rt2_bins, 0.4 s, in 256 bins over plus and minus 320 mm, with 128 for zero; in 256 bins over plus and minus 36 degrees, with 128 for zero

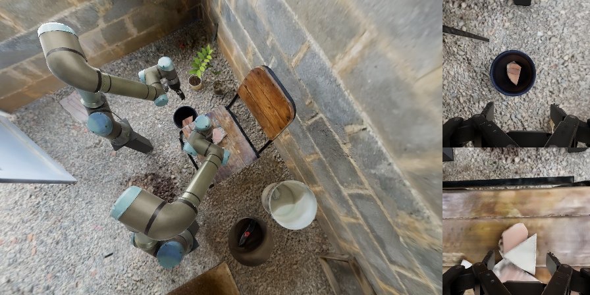R 459 37 466, -1 -2 -100, 7 100 -2, 80. L 464 429 419, -3 -7 -100, -9 99 -7, 86. Camera 387 -241 1620, 10 16 -98, 84 -54 -1

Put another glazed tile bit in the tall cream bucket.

0 128 128 122 129 128 126 20 128 128 128 128 128 128 3
